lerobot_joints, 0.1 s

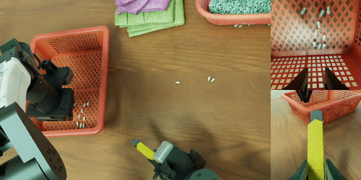R joints 73 116 37 64 10 3, 172 190 79, 46 85 -26, 88 -48 0, 20. L joints 33 102 72 -61 0 31, 258 424 79, -3 -1 -100, 4 -100 1, 19. Camera -1 -2 852, 38 30 -88, 14 -95 -27
{"right_j1.pos": 73.0, "right_j2.pos": 115.6, "right_j3.pos": 36.6, "right_j4.pos": 64.1, "right_j5.pos": 10.4, "right_j6.pos": 2.7, "right_grip.pos": 22, "left_j1.pos": 32.9, "left_j2.pos": 102.1, "left_j3.pos": 72.1, "left_j4.pos": -61.5, "left_j5.pos": 0.0, "left_j6.pos": 31.5, "left_grip.pos": 21}

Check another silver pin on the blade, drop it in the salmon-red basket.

{"right_j1.pos": 73.0, "right_j2.pos": 115.6, "right_j3.pos": 36.6, "right_j4.pos": 64.1, "right_j5.pos": 10.4, "right_j6.pos": 2.7, "right_grip.pos": 0, "left_j1.pos": 27.2, "left_j2.pos": 98.2, "left_j3.pos": 81.8, "left_j4.pos": -71.0, "left_j5.pos": 0.4, "left_j6.pos": 37.9, "left_grip.pos": 22}
